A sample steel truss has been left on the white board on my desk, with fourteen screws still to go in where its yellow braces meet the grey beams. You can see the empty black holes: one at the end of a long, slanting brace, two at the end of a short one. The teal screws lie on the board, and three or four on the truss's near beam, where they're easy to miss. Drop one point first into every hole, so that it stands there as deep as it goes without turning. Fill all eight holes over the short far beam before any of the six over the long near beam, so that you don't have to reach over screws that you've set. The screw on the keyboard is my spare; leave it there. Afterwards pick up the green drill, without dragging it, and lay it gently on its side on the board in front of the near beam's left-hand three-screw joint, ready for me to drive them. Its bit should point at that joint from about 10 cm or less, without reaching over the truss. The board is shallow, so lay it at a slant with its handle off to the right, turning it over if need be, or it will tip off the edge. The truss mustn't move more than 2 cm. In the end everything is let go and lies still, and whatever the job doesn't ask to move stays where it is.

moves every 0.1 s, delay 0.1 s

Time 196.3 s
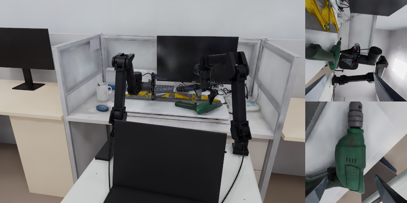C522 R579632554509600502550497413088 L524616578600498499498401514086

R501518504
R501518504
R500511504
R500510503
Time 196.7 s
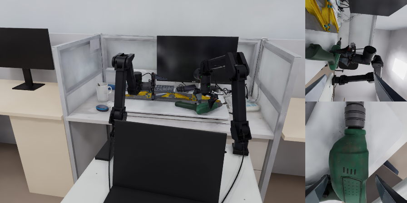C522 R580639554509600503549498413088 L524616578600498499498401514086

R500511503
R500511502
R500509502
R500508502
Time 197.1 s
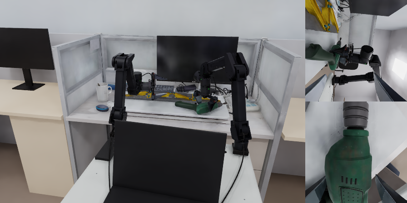C522 R580642555509600503549498413088 L524616578600498499498401514086

R500509502
R500509502
R500508502
R500506502
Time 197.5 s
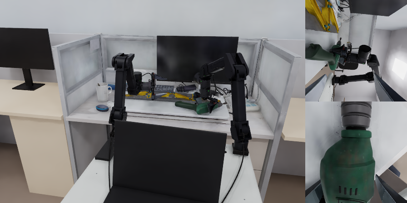C522 R580645555509600503549498413088 L524616578600498499498401514086

R500504501
R499502501500499501460
R499501501500499501460
R499501501500499501460
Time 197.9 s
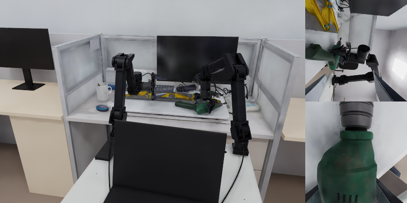C522 R580646556509600504549499413069 L524616578600498499498401514086

R499501500500499500460
R500501499499499500460
R500501499499500500460
hold
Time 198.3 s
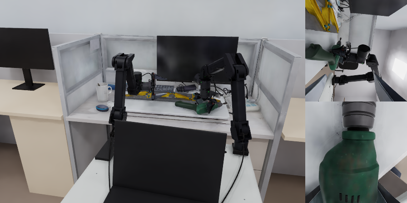C522 R580646556509600504549499413069 L524616578600498499498401514086

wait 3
R499498500
R499496500
R500489500
R501483500
R501476500
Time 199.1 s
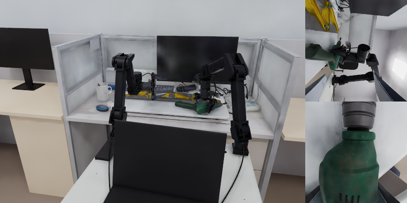C522 R580646555508600501549497413070 L524616578600498499498401514086

R501469501
R499474506504500501490
R497481509506501502490
R497486508506501502490
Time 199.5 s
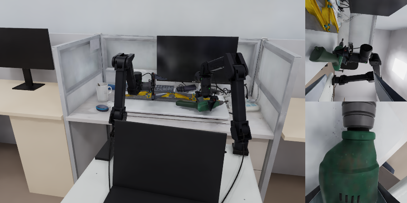C522 R581642554510599497550493414070 L524616578600498499498401514086

R497486507506501502490
R497486507506501502490
R497486507506501502490
R498488507505501501490
R498492505504501501490
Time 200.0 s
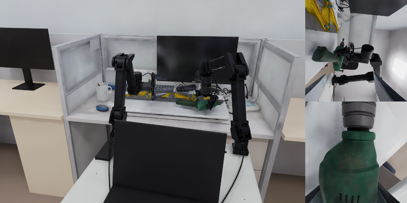C522 R581639555509600500550496413070 L524616578600498499498401514086

R499496502
hold
hold
hold
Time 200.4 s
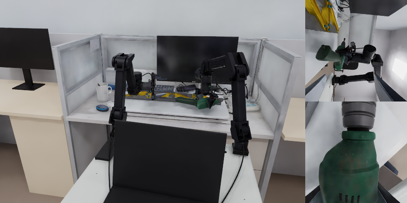C522 R581638555509600502549498413069 L524616578600498499498401514086

hold
R500499501502499502490
R500497501503497505490
R498492501505495510490
R496489502507494514490
R493486504508492517490
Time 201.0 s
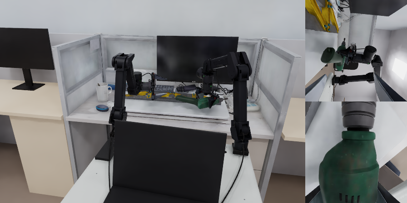C522 R581636554500600508552506415070 L524616578600498499498401514086

R490484505510491518490
R485481506511490521490
R481479506511489522490
R476478508511489523490
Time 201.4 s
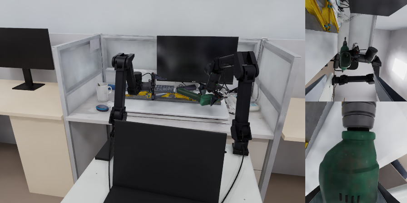C522 R581630555481597517556525421070 L524616578600498499498401514086

R473477509512489524490
R468476510512489525490
R465475511513488526490
R463476512513488527490
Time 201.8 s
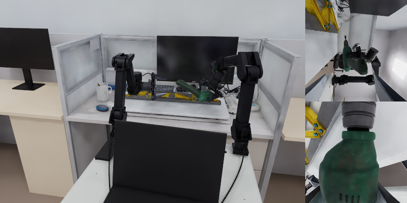C522 R575626556462589525556544429070 L524616578600498499498401514086

R461475511514487527490
R460475510514487528490
R459474510515486529490
R458473510515485530490
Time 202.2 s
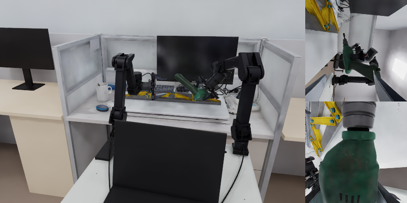C522 R567624558442576530550562440070 L524616578600498499498401514086

R458473509516485529490
R459473508516485529490
R460474506515484529490
R464475504514484529490 L504500499500501500500
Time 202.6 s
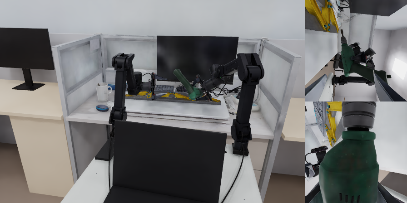C522 R558622562426558534539578452070 L524616578600498499498401514086

R467476502514484527490 L508500497500503500500
R471476500514484525490 L512501495500505500500
R474475498515484524490 L514502493500506500500
R477475496514484522490 L516502493500507500500
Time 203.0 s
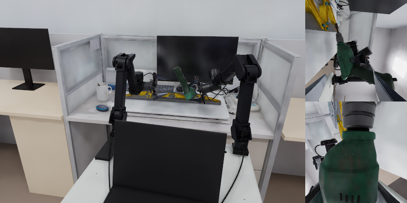C522 R551623564414539533525589462070 L527616577600498495498401513086

R480476494514484520490 L517501492500508500500
R485478493512486515490 L511501494499506500500
R488479492512487514490 L510501494499505501500
R489481492511487513490 L510501494499505501500
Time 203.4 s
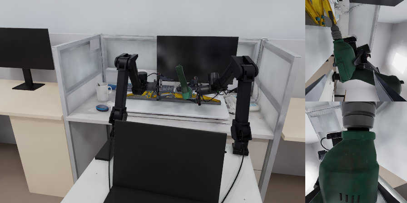C522 R548621565408525531515594469070 L532617576599498489499401513086

R489483492511488512490 L510501494499505500500
R490484491511488511490 L509502495500504500500
R491484491511489510490 L508501496500504500500
R492485491511489510490 L508500495500504500500
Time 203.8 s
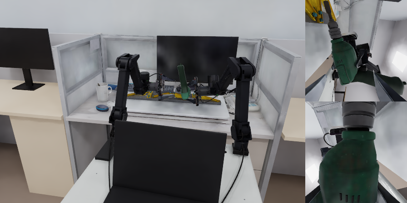C522 R545620566405515528507596473070 L536617574599497484500401513086

R494486492510490508490 L505501496499503501500
R495487492510491507490 L505501496499503501500
R496488492510492507490 L506501496499504500500
R497489493510493506490 L505500496500503500500
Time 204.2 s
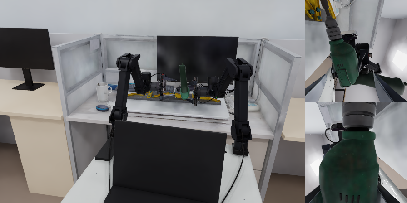C522 R544619566403508525502597476070 L538617574598498481500401514086

R497489493509494504490 L502500497
R498490494508494502490 L500500498
R498491495508495502490 L500499498
R499491495507495502490 L500499498
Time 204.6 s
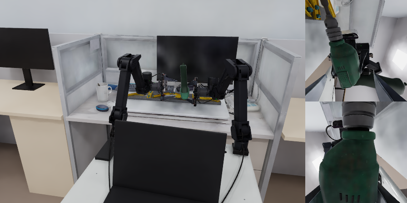C522 R544619565403506522501597477070 L538617573598498480501401514086

R499491497507497502490 L500499498
R500493499506498501490 L500499498
R500496501503500501490
hold
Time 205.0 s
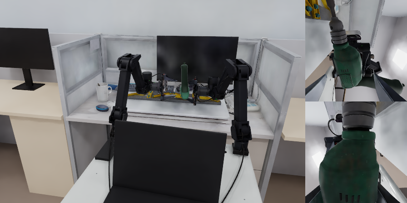C522 R543617564402503518500599484070 L538617573598498480501401514086

hold
hold
hold
L502501499500500499500
L505502498500499497500
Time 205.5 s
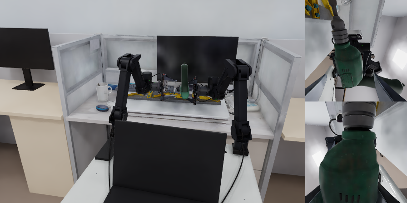C522 R543617564402502519499599484070 L538617573598498480501401514086

L506503498500499496500
L507504498499498497500
L507502499499498497500
L507502499499498497500
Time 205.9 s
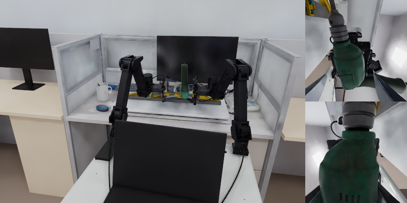C522 R543617564402502519499599484070 L540618571598494479497401513086

L507502500499498497500
L505502501499498498500
L505501501
L506500501
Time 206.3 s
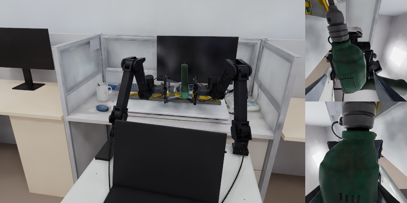C522 R543617564402502519499599484070 L543618570598492480494401513086

L508500501
L509500502
L508500502
L506500502
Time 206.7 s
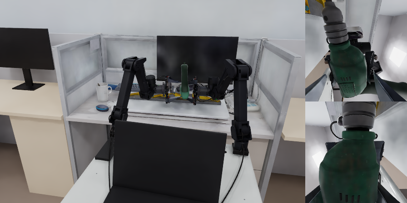C522 R543617564402502519499599484070 L546618569598492480494401514086

L506500502
L508500502
L509500502
L508500502
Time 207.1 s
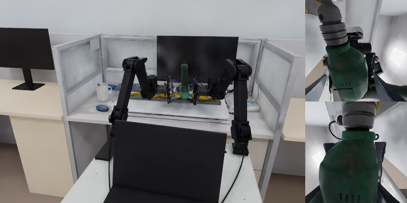C522 R544617564402502519499599484070 L548618569598492480494401514086

L508500502
L506501502
L506501502
L507501502
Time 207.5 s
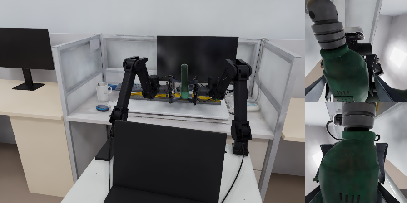C522 R544617564402502519499599484070 L550618568598492480494401514086

L508501502
L507501502
L507501502
L507501502
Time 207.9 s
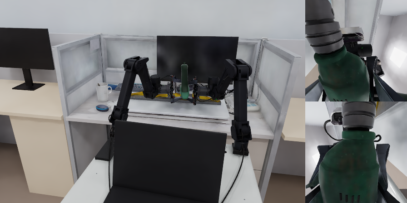C522 R544617564402502519499599484070 L553617568598492480494401514086

L505502502
L503502501
L502502501
L501502501
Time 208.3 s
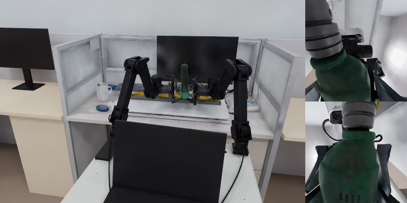C522 R544617564402502519499599484070 L554617568598492481494401514087

L501502501
L501502501
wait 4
L500499502
L500499504
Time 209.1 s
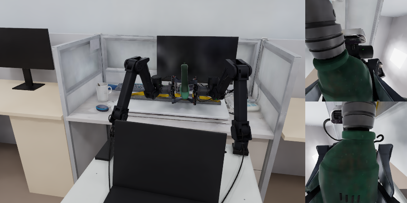C522 R544617564402502519499599484070 L554618568598492481494401514087

L500500503500500500493
L500501501500500500493
L499501500500500500495
hold
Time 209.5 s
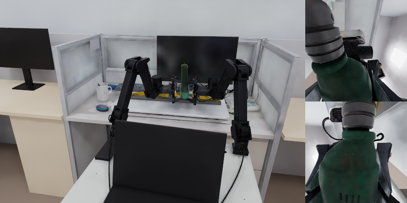C522 R544617564402502519499599484070 L555618569598491481494401513081

hold
hold
L500501500499500500460
L500501500499500500460
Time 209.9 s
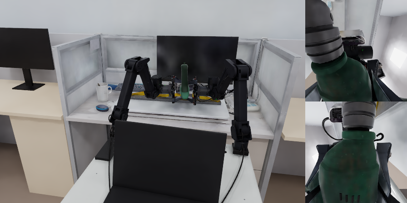C522 R543617564402502519499599484070 L555618569598491481494401514068

L500500500500500500460
L500499499501500500460
L500499499501500500460
hold
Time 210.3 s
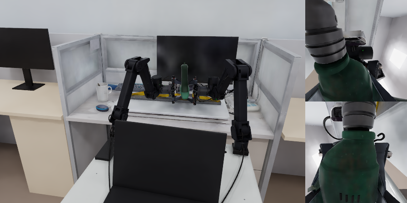C522 R543617564402502519499599484070 L555618569598491482494401514068

hold
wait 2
R500502500 L500499500
R500503500 L500498500
R500504500499500500519 L500497500
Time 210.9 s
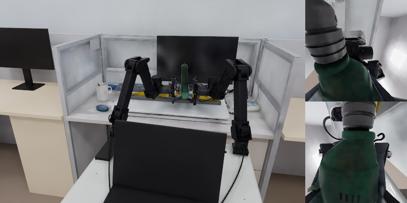C522 R543617564402502519499599485070 L554618569598492482494401514068

R500505500499500499520 L500496500
R500505500499500499517 L500496500
R501507501 L500491501
R503507500 L500489501
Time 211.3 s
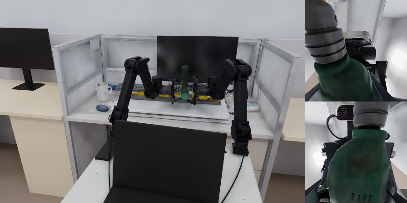C522 R543616564402501518499599485088 L554620569598494482496401514068

R505507499 L500489501
R511507498 L500489501
R518507496 L500489500
R526508496 L499490501
R529509496 L499493502
